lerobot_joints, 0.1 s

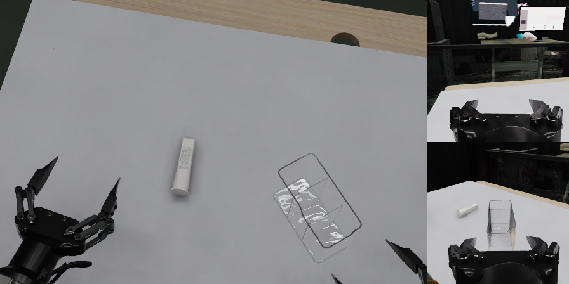R joints -99 50 37 118 24 -10 -28, 380 -177 106, 68 60 -42, 67 -75 0, 88. L joints 101 -71 -29 -129 -15 13 -4, 414 202 158, 95 -14 -27, -15 -99 0, 88. Camera 111 -27 1032, 39 8 -92, 19 -98 0
{"right_j1.pos": -98.9, "right_j2.pos": 49.6, "right_j3.pos": 37.3, "right_j4.pos": 117.7, "right_j5.pos": 23.8, "right_j6.pos": -9.8, "right_j7.pos": -28.4, "right_grip.pos": 100, "left_j1.pos": 101.0, "left_j2.pos": -71.5, "left_j3.pos": -28.8, "left_j4.pos": -129.4, "left_j5.pos": -15.1, "left_j6.pos": 12.5, "left_j7.pos": -3.9, "left_grip.pos": 100}

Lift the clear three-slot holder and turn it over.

{"right_j1.pos": -95.2, "right_j2.pos": 49.9, "right_j3.pos": 34.5, "right_j4.pos": 116.2, "right_j5.pos": 23.2, "right_j6.pos": -10.9, "right_j7.pos": -27.9, "right_grip.pos": 100, "left_j1.pos": 101.0, "left_j2.pos": -71.5, "left_j3.pos": -28.8, "left_j4.pos": -129.4, "left_j5.pos": -15.1, "left_j6.pos": 12.5, "left_j7.pos": -3.9, "left_grip.pos": 100}
